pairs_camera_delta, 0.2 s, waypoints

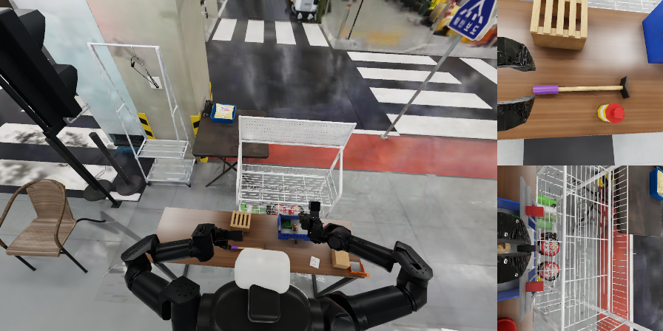R 307 281 1163, 1 -7 100, 100 5 0, 9. L -102 432 1143, 24 47 85, -5 88 -47, 34. Camera 1303, 3 -64 -77

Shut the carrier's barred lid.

R: position x=-4 y=+38 z=-3 rotation rx=+0.5 ry=+0.0 rz=+0.2 grip=-6 | L: position x=+0 y=+0 z=+0 grip=+1
